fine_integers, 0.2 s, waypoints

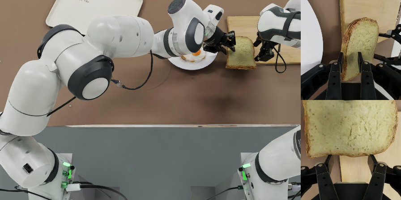R 436 -399 52, 4 20 -98, 100 -6 3, 63. L 439 -290 64, -1 -67 -74, 0 -74 67, 31. Camera -211 16 1063, 40 1 -92, 0 -100 -1
43565,-39885,5243,-21892,-20688,-2539,6278,43948,-28967,6351,24076,-104,-132,3072

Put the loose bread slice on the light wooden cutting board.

47010,-41651,4184,-21633,-20932,-1878,6324,47002,-30772,6059,24137,176,-1,3013
